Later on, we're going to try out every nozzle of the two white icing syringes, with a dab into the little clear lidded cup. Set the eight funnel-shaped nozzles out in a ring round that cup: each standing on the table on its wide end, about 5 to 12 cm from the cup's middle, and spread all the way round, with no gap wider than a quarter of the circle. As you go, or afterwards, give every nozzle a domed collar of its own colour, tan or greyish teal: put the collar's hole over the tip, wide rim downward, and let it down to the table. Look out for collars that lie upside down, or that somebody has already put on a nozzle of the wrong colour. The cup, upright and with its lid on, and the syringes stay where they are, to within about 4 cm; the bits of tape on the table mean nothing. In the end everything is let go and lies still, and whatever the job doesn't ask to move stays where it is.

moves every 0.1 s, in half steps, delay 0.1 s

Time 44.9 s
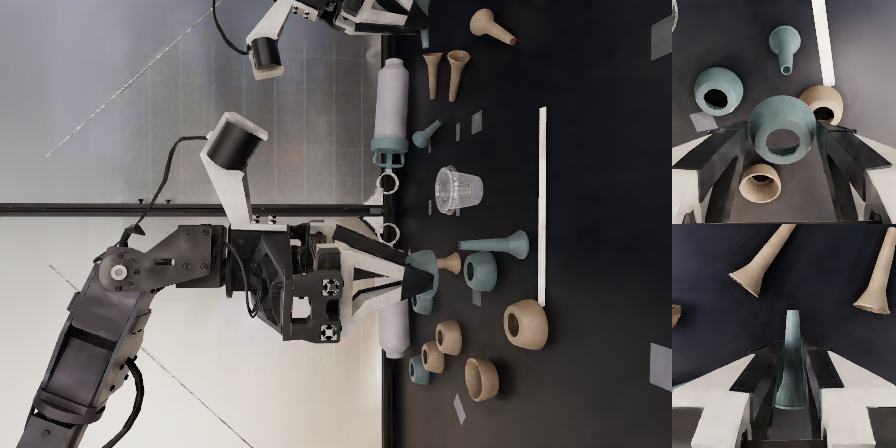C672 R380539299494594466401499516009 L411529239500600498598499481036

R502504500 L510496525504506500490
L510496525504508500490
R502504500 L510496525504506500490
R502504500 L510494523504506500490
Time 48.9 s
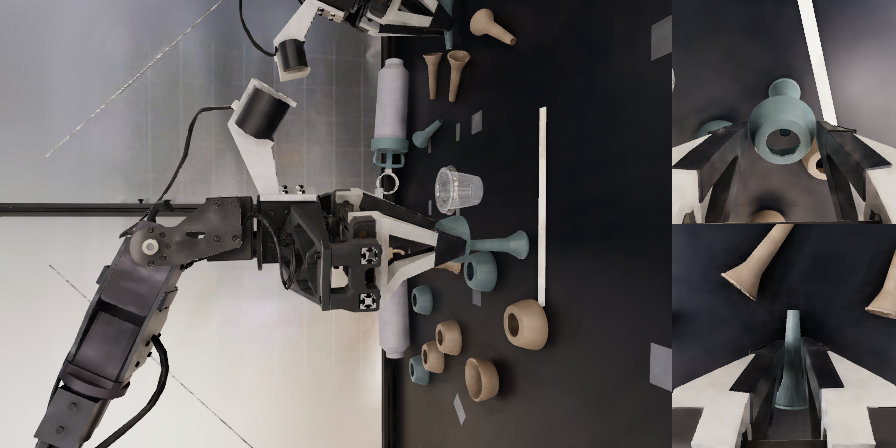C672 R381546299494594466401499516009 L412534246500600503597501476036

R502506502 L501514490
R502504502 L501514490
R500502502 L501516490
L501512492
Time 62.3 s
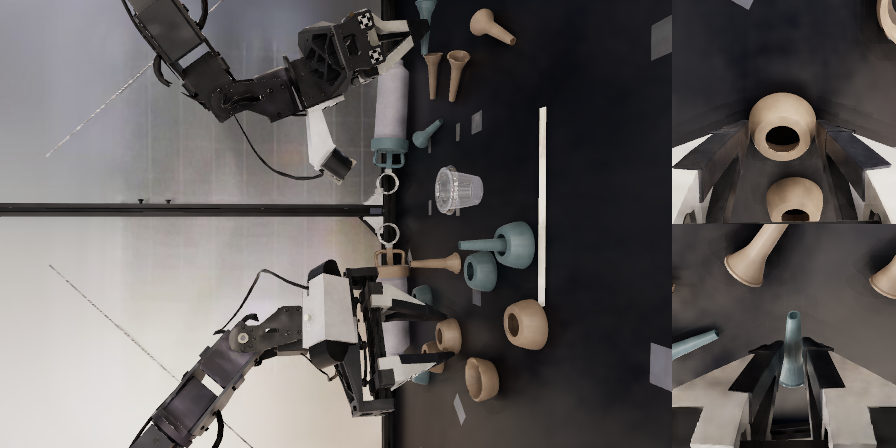C672 R382539298502594534401496516009 L379547216500600501552501414036

R520480471455490515492
R522482472455492515492
R524482472455492513492
R524480472453492511492 L498474504
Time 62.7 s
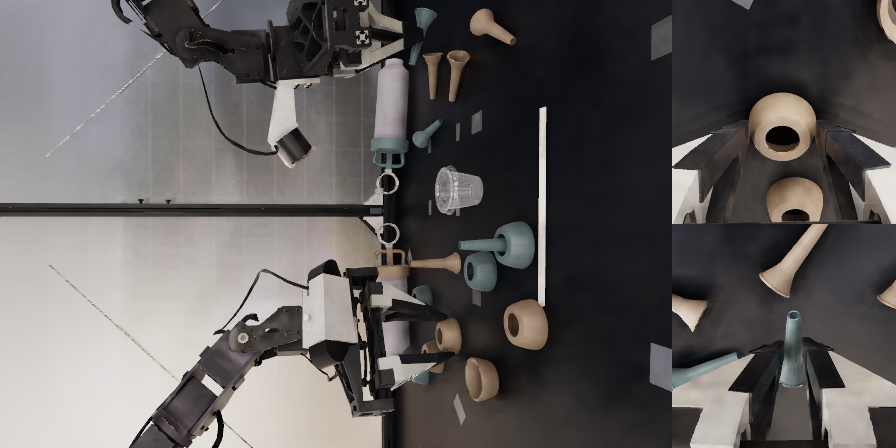C672 R386536293492600505401491513009 L379547216500600501552501414036

R524480470453492511492 L497448510
R524482472458492509492 L496424526
R524486472462492508492 L494410538
R522488474466494506492 L499412542
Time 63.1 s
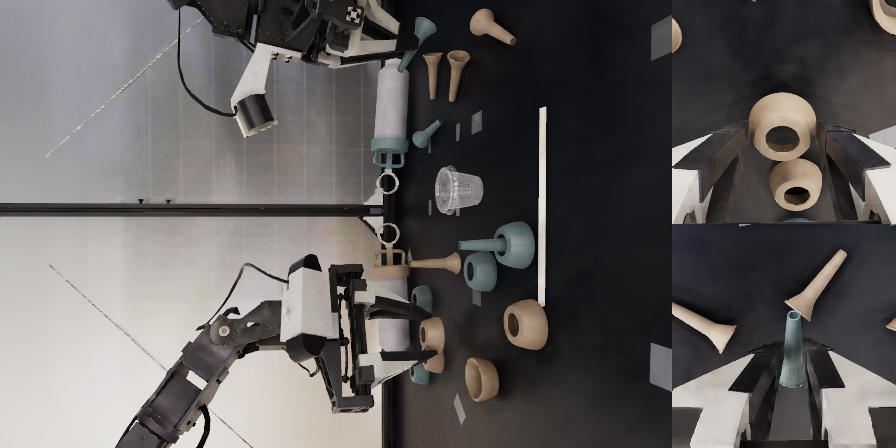C672 R389533290487598483401489511009 L379541218501600498552498414036

R520488473466494504492 L506418554
R520486469466492504492 L510424565
R518488473470494504492 L510434563
R524488468468492504492 L510480563
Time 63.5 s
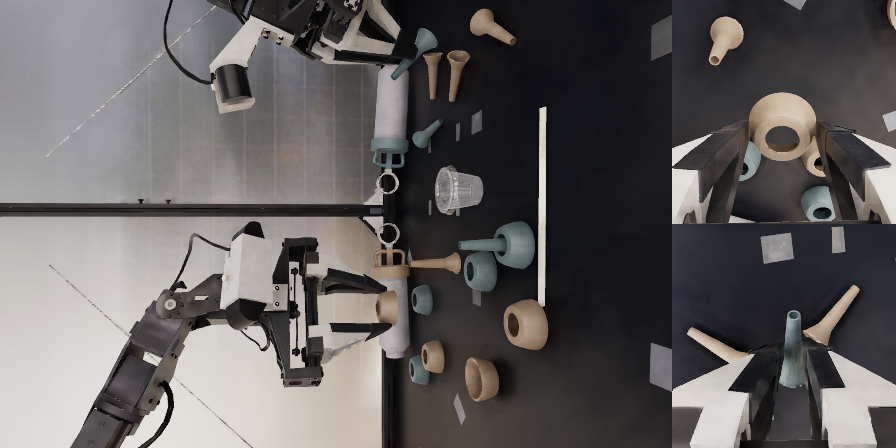C672 R393532286485592464401488510009 L379529226500600499552499415036

R526490466464492504492 L508518568
R522490469470494502492 L508528558
R526488464466492502492 L506514538
R529490460460492501492 L503498522
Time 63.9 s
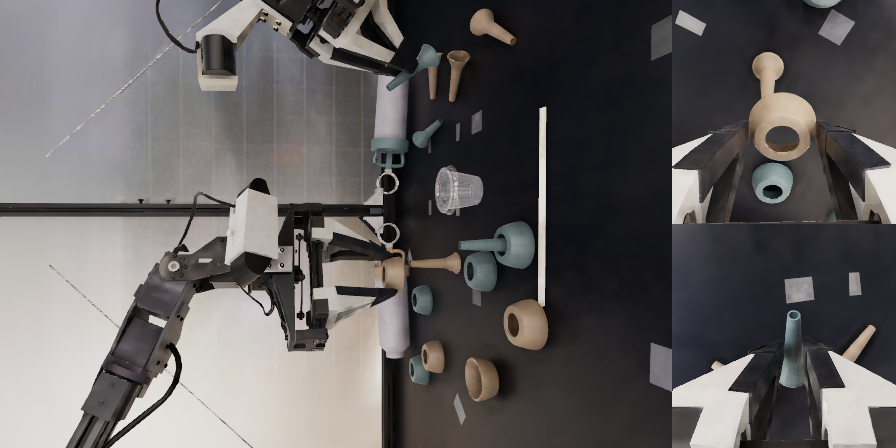C672 R397530281485583446401488508009 L380532235501600499551499414036

R537490451454490499492 L501492514
R541492449454490499492 L503490512
R545498449456490497492 L505492508
R547504447456490495492 L503494508
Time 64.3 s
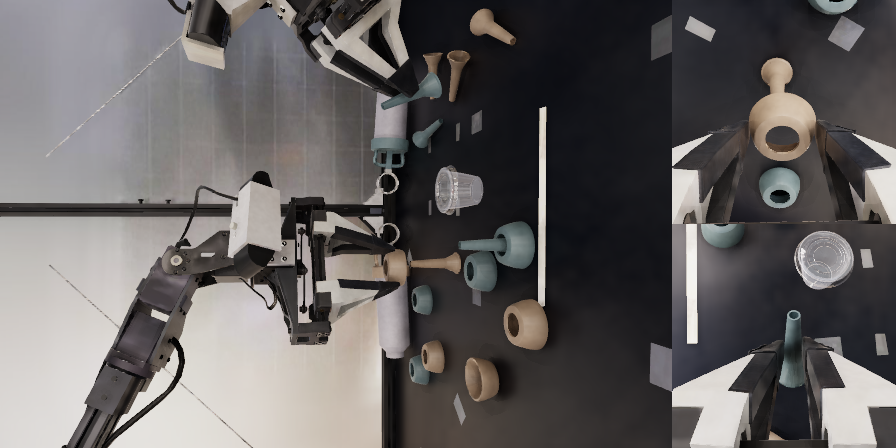C672 R403528273490565425401491506009 L380532236500600499552499414036

R547508447459488493492 L503494508
R543510451463490492492 L503494508
R537510459471490492492 L504492506
R528516470478494493492 L504492506
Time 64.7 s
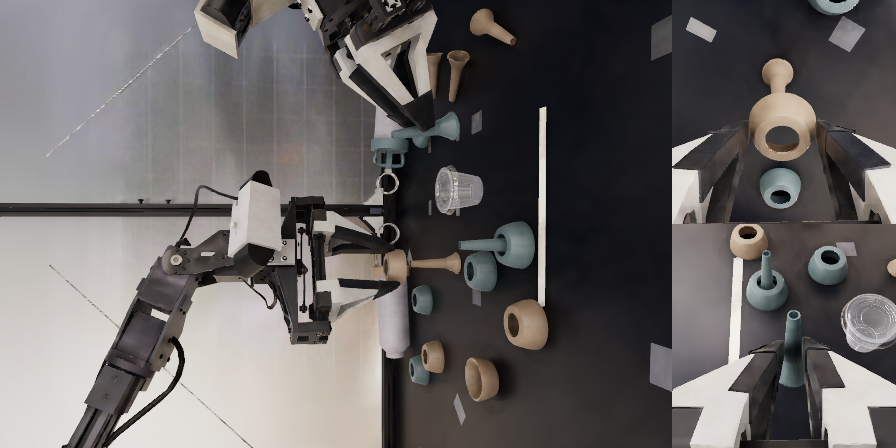C672 R410529266496549413400496502009 L380531236500600499552499414036

R521520479486496495492 L502494504
R517520485490496497492 L502494504
R513516485492498499492 L502494504
R511512485492498499492 L502494504
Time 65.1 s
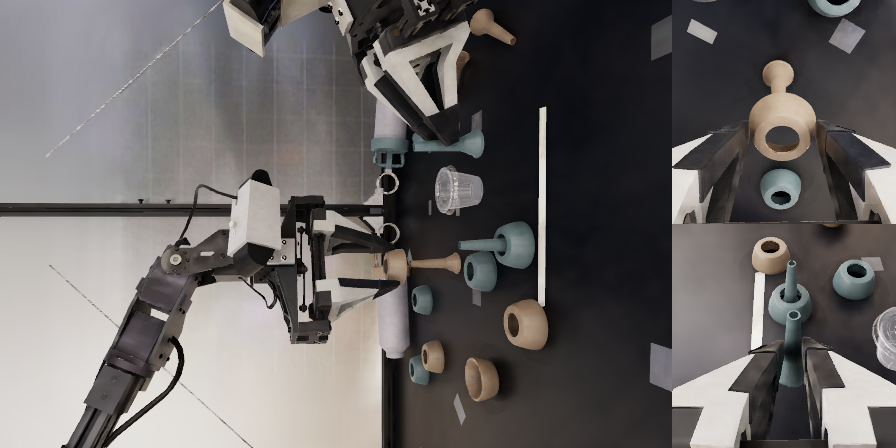C672 R413533263499542409400499500009 L380531236500600499552499414036

R513510485492498499492 L502494504
R511508483490498499492 L502494504
R511508481490496499492 L500494502
R507504486492498499492 L500496502
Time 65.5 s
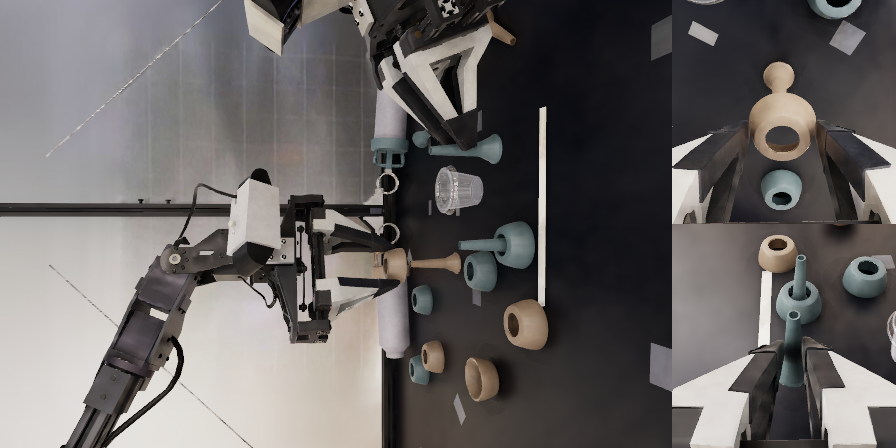C672 R414536262500539408400500499009 L381531236500600500551500414036

R505500490 L500496502
R503496492
R505496492
R503496492
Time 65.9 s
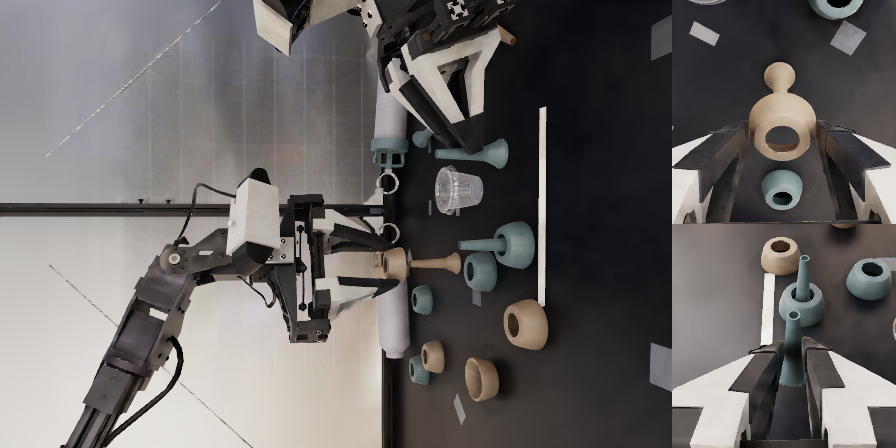C672 R415536261501537407400500499009 L380531237500600500552500414036

R503496492
R503496492
R503496492
R503496492
R503496492
R503496492
R503496492
R503496492
R503496492
R503496492
R503496492
R503496492
R503496492
R503496492
R503496492
R503496492
R503496492
R503496492
R503496492
R503496492
R503496492
R503504492 L498512500
R503510492 L500524500
R503510492 L502530498
R503508492 L502536494
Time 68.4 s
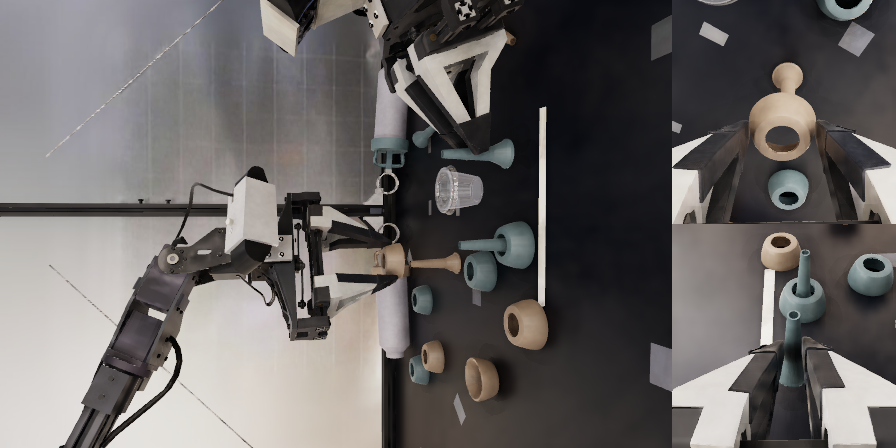C672 R415538261501537407400500499009 L380531238499600502552502414036

R503504492 L501536490494500498490
R503506492 L503532490494500496490
R503510492 L505526490494500496490
R503512492 L503524490494500498490
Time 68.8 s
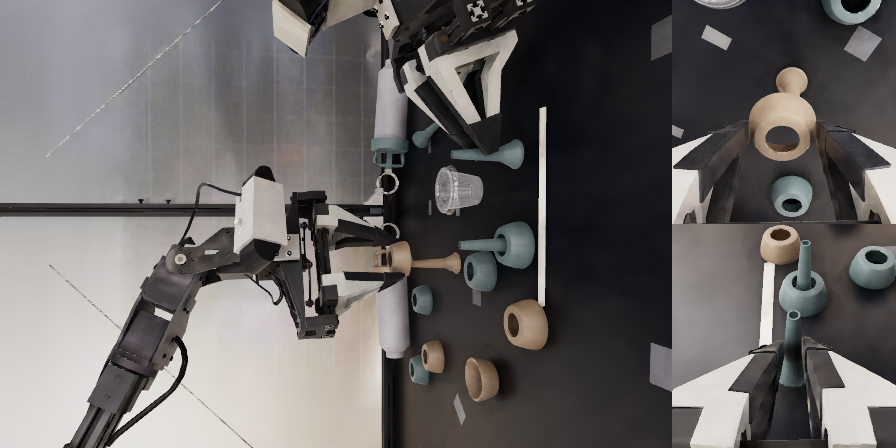C672 R415540261501537407400501499009 L380533238499600503552503414036

R504514494 L501524488494500498490
R504508494 L503524490494500498490
R503500492 L503524490494500498490
R504498494 L503524490494500496490
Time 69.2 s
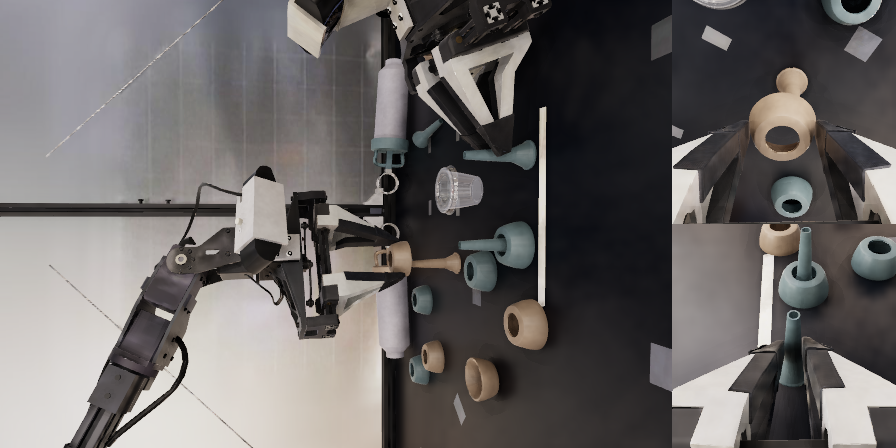C672 R415542261501537407400501499009 L380533238499600503552503414036

R504500494 L503524490494500496490
R504498494 L503522490494500498490
R504498494 L503520490494500498490
R504498494 L503520490494500498490
R504500494 L501520490494500498490
R504500494 L501520490494500498490
R504500494 L503520490
R504498496 L503520490
R504498496 L501520490494500498490
R504500496 L503522490494500498490
R502498496 L503522488494500498490
R502498496 L503520490494500498490
R502498496 L503520488494500498490
R502498496 L503520490494500496490
R502498496 L503522490494500496490
R502498496 L503520490
R502498496 L501520490
R502498496 L501520490
R502498496 L501520490
L501520490
L501520490
